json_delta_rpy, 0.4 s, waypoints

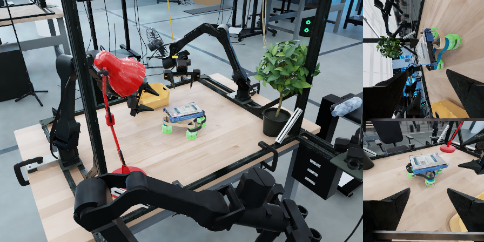R 131 -161 126, -72 44 -53, 52 86 0, 78. L 72 36 125, -54 -77 -35, 20 28 -94, 79. Camera -1011 598 784, 71 -46 -53, -55 -83 -1

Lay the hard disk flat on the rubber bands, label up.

{"right": {"position": {"x": -0.1, "y": 0.1, "z": -0.2}, "grip": 1.00}, "left": {"position": {"x": 2.7, "y": 6.0, "z": 14.8}, "rotation": {"roll": 1.9, "pitch": -0.8, "yaw": 0.0}, "grip": 1.00}}
